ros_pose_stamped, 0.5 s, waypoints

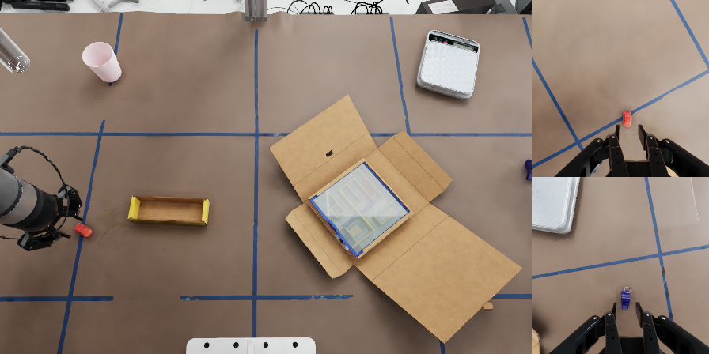R 503 -690 70, -1 0 -100, -17 -99 0, 40. L 349 389 63, 0 0 -100, 87 -50 0, 39. Camera 189 -20 792, 35 -1 -94, -1 -100 1
right_pose: {position: {x: 0.5027, y: -0.6902, z: 0.0703}, orientation: {x: -0.996, y: 0.085, z: 0.003, w: 0.000}}
right_gripper: {position: 0.0396}
left_pose: {position: {x: 0.3494, y: 0.3891, z: 0.0634}, orientation: {x: -0.866, y: -0.500, z: -0.001, w: 0.001}}
left_gripper: {position: 0.0391}

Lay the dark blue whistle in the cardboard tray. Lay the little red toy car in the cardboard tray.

right_pose: {position: {x: 0.5042, y: -0.6904, z: 0.0257}, orientation: {x: -0.997, y: 0.083, z: 0.003, w: -0.002}}
right_gripper: {position: 0.0352}
left_pose: {position: {x: 0.3499, y: 0.3893, z: 0.0193}, orientation: {x: -0.863, y: -0.505, z: -0.001, w: 0.000}}
left_gripper: {position: 0.0347}
